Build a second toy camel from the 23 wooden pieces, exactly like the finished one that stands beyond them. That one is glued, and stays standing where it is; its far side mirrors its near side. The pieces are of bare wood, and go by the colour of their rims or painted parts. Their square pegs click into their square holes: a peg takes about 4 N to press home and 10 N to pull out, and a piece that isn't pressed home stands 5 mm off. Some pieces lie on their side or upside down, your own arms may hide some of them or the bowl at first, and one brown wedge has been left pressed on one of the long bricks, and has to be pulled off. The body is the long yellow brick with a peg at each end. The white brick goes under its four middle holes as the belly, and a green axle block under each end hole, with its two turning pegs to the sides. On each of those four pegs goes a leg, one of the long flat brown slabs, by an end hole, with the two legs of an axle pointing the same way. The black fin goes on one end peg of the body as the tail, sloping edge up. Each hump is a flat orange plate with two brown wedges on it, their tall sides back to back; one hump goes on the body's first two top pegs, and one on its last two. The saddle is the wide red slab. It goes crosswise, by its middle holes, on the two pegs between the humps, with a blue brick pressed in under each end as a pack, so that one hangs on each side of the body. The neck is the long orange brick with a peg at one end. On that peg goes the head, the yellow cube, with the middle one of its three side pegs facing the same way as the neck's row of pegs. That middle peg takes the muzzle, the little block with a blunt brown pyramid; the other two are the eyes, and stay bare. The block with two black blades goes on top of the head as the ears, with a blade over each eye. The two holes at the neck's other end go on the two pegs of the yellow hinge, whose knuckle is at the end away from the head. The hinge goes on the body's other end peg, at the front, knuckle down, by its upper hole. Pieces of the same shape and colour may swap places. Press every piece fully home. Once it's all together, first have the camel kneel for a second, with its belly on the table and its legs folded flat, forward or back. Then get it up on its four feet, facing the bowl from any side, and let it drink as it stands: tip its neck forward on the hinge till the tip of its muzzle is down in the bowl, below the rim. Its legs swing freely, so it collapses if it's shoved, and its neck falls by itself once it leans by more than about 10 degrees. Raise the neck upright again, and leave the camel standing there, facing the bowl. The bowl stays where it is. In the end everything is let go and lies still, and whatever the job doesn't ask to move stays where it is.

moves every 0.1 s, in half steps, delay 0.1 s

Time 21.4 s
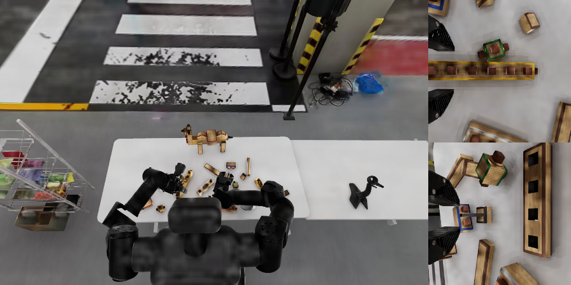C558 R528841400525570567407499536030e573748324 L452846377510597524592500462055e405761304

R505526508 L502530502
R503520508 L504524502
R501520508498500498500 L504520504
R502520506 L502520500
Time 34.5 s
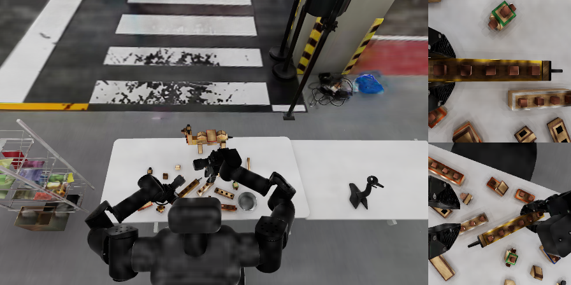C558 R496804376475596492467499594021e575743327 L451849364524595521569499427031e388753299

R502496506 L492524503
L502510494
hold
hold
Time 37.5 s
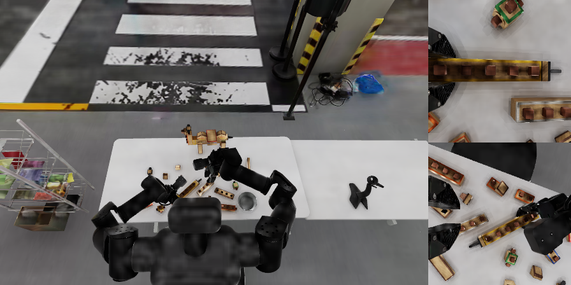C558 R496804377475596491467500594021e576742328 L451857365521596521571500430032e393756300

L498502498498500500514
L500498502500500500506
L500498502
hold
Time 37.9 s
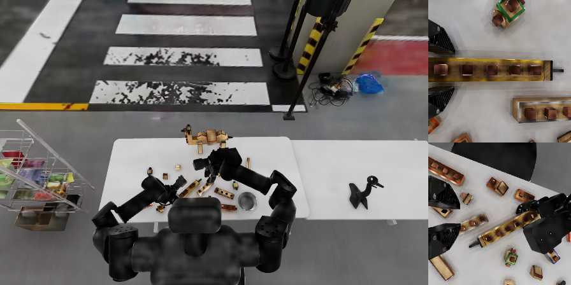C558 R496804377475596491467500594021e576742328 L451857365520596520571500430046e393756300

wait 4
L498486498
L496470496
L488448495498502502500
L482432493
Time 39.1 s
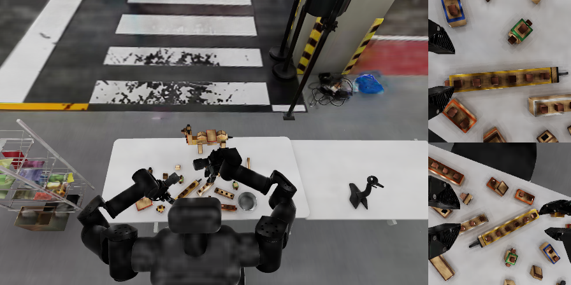C558 R496804377475596491467500594021e576742328 L440842362516598514565500424047e383747301

L373486494491522515500
L369496494491522515500
L379530490487522517500
L391556491487522519500
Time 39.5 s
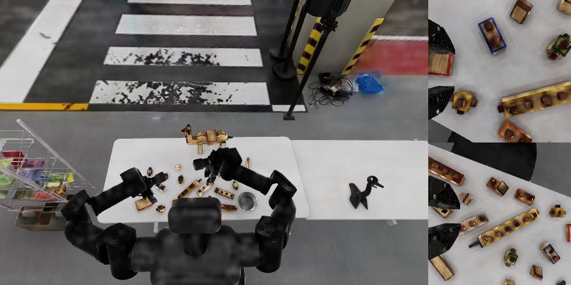C558 R496804377475596491467500594021e576742328 L411838361506600505549501413047e373732302

L439558488491512511500
L480546493
L500524498
L498510496
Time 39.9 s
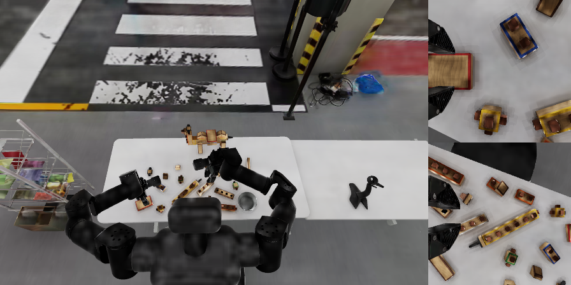C558 R496804377475596491467500594021e576742328 L401848360500600500542500409047e374732303

hold
hold
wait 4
L498518500500500500540
L498532500500500500540
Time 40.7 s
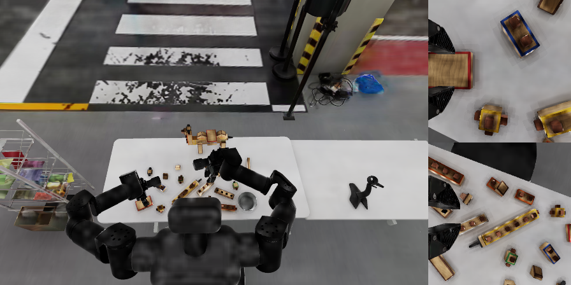C558 R496804377475596491467500594021e576742328 L401849360500600500542500409051e374733304

L502528496500500500531
L502524496500500500514
L502522498
L502520500
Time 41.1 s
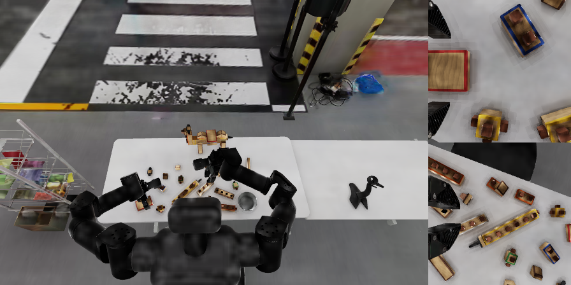C558 R496804377475596491467500594021e576742328 L401854360500600500543500409087e376735304

L500514500
L500512498
L502514498
L502514498
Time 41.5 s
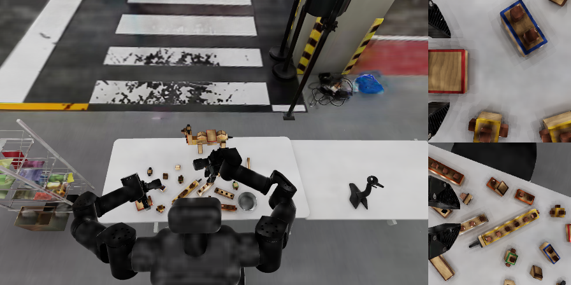C558 R496804377475596491467500594021e576742328 L401857360500600500543500410087e377737304

L502512500
L500512500
L502508498
L502502498
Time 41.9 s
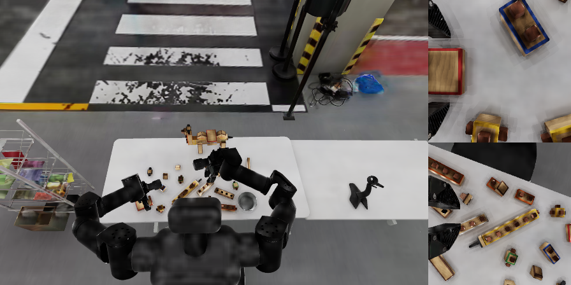C558 R496804377475596491467500594021e576742328 L401859360500600500543500410087e378738305

hold
hold
L502500500500500502461
L502500500500500502461
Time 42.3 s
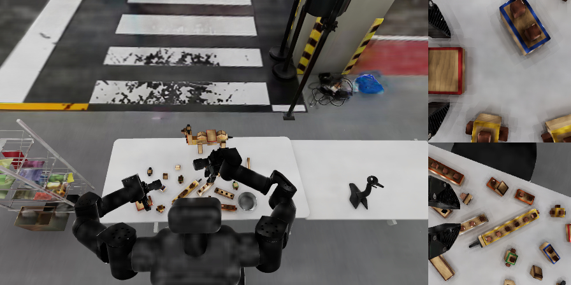C558 R496804377475596491467500594021e576742328 L400860360500600500543500410084e378738305

L506500500500502500468
L502500500500500500485
L502500500500500500486
L502500500500500500486
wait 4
L500484500
L500468500
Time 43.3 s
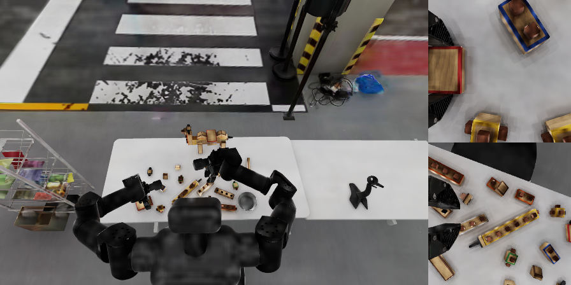C558 R496804377475596491467500594021e576742328 L401859359499600500542500409063e378738305

L500442528504488500490
L503426554508476501490
L522422593512462503490
L541428610512452501490
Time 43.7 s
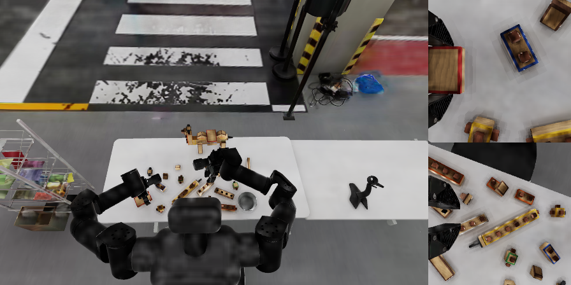C558 R496804377475596491467500594021e576742328 L401848365498600502554503416063e379735307

L576454595502444496490
L593478568492436493490
L568514530492460493490
L522538501496482494490
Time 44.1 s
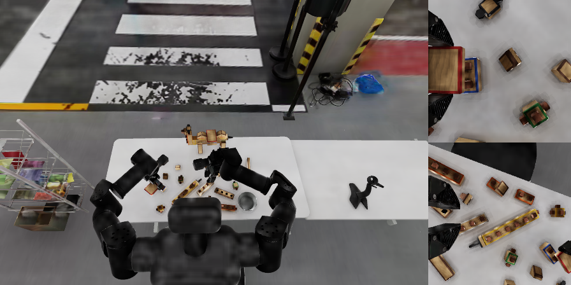C558 R496804377475596491467500594021e576742328 L417840382499600502580502441063e395741319

L491532489496494500490
L498512496
hold
hold
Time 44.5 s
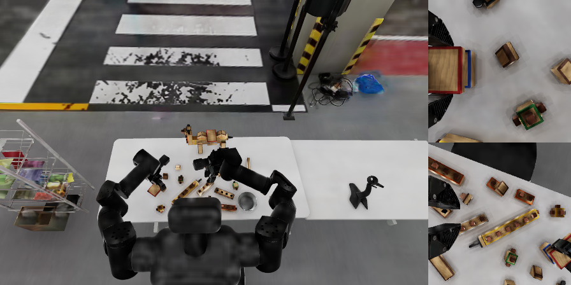C558 R496804377475596491467500594021e576742328 L418845381500600500583500445063e399743320

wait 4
L500506500
L498512500
L498512498500498500490
L498512496
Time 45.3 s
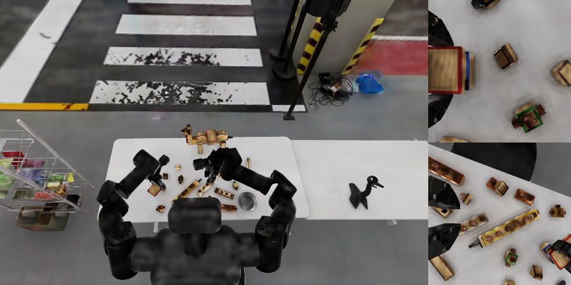C558 R496804377475596491467500594021e576742328 L418846382500600500583500445063e399743321

L500512498
L500508498
L500504496
hold
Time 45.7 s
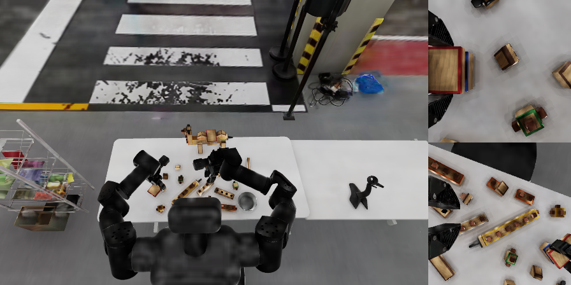C558 R496804377475596491467500594021e576742328 L417848382500600500584500445063e400744320

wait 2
L500502496
L500502494
L500500496
hold
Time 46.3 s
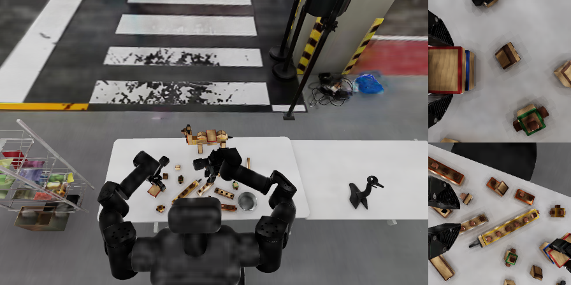C558 R496804377475596491467500594021e576742328 L417848381500600500584500445063e400744320

hold
hold
L500500500502500502490
L500502500
L502504498
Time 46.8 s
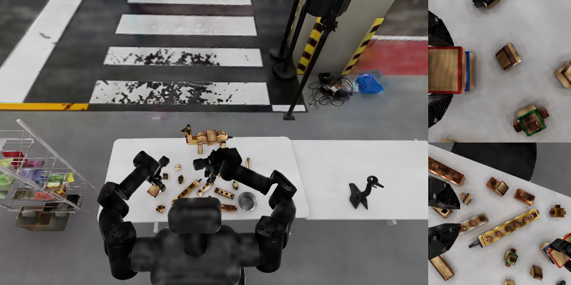C558 R496804377475596491467500594021e576742328 L417848381499600501584501445063e400745320

L500504500
L500504500
L500504500
L500506500e499490508
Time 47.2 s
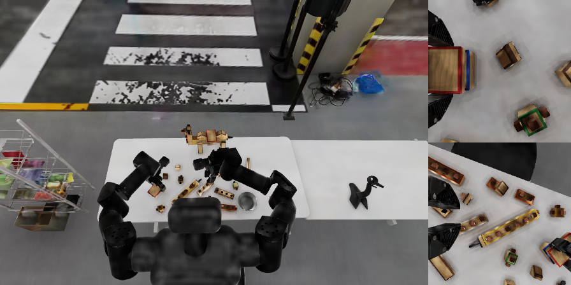C558 R496804377475596491467500594021e576742328 L417848381499600501584501445063e399745320

L500506500e499488510
L492504505
L494506502
L496506500
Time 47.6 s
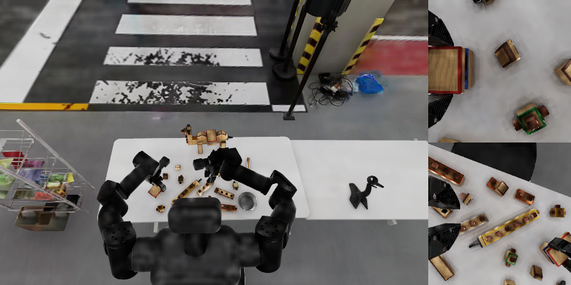C558 R496804377475596491467500594021e576742328 L418849381500600501584500445063e399743321

L496506498
L496506498
L496506498
L496506498
L496506498
L496506498
L496506498
L496506498
L496506498
L496506498
L496506498
L496506498
L496508498
L496510498
L496510498
L496508498
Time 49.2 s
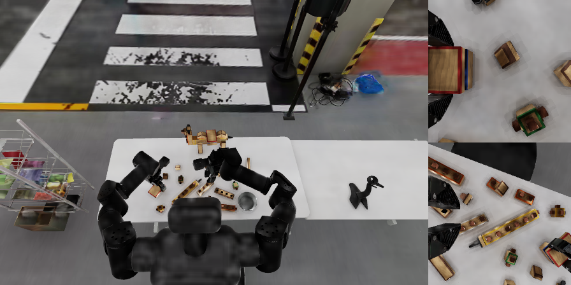C558 R497804377475596491467500594021e576742328 L418849381500600501584500446063e399743321

L496508498
L496508498
L496508498
L496508498
L496508498
L496508498
L496508498
L496508498
L498508498
L496508498
L496508498
L498504498
L498498498
L498492498
L498488498
L498494502
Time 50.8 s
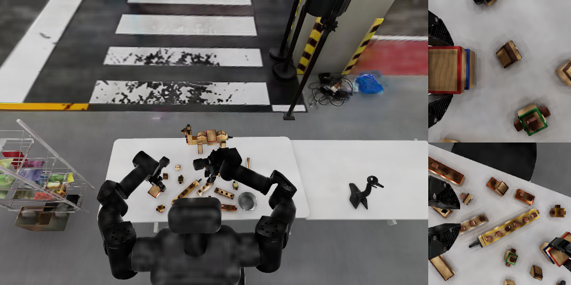C558 R497804377475596491467500594021e576742328 L418848380499600500584501445063e399743321

L498500502
Le499490508
Le499490508
L490500507
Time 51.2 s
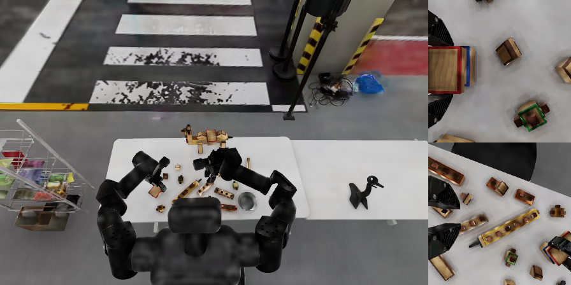C558 R497804377475596491467500594021e576742328 L418848380500600500584500445063e398742321

L496500504
L498500504
hold
hold
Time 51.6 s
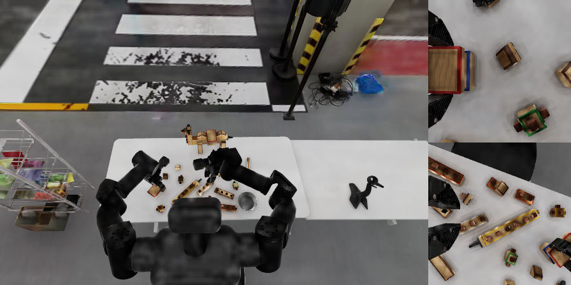C558 R497804377475596491467500594021e576742328 L417848381499600501584501445063e398742321

hold
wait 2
L500502502496500500490
L500502502494500502490
L498502504
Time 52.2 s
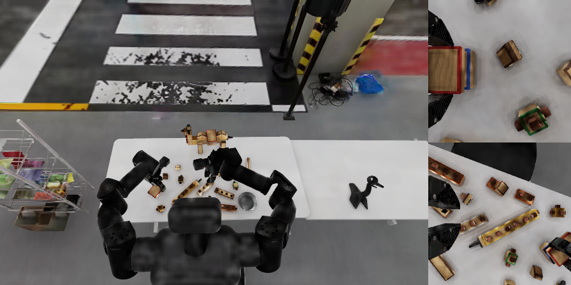C558 R497804377475596491467500594021e576742328 L418849381499600499584500445063e399741322

hold
L498504498
L500504498
L500504498e501490508
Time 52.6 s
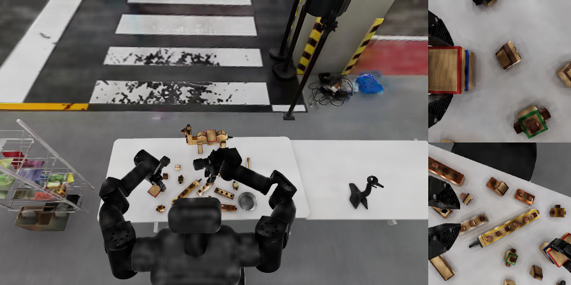C558 R497804377475596491467500594021e576742328 L417849381498600499584501445063e401741323

L500506498e503488508
L496506498
L496508498
L498508498
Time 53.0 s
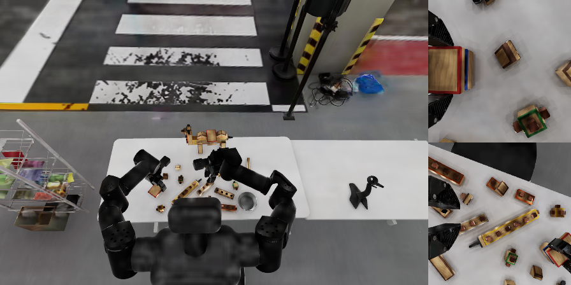C558 R497804377475596491467500594021e576742328 L418849381498600498584500445063e401740324

L498506498
hold
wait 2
L500504498
L502506498
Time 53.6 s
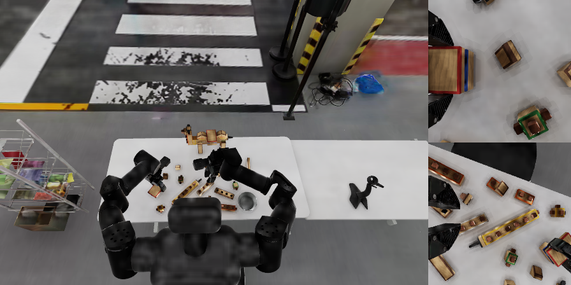C558 R497804377475596491467500594021e576742328 L417850381498600498584501445063e401740324

L502508498
L500508496498500500490
L500510494
L500510494
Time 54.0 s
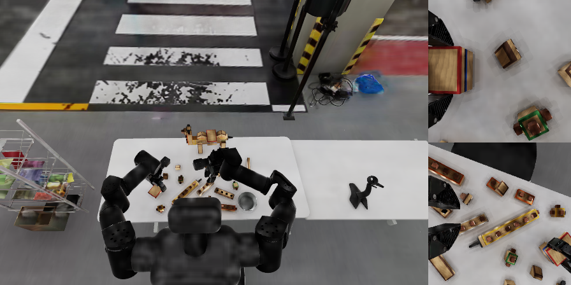C558 R497804377475596491467500594021e576742328 L418851381498600498584501445063e402740324

L499512492
L499514492
L499510492e504496506
L499508492e504494506
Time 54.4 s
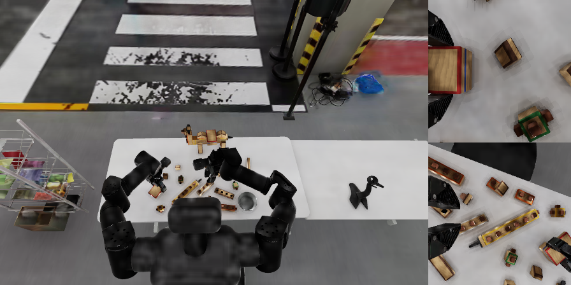C558 R497804377475596491467500594021e576742328 L418852381498600498584501445063e402740325

L498504496
L500500500
L500500500
L500498502
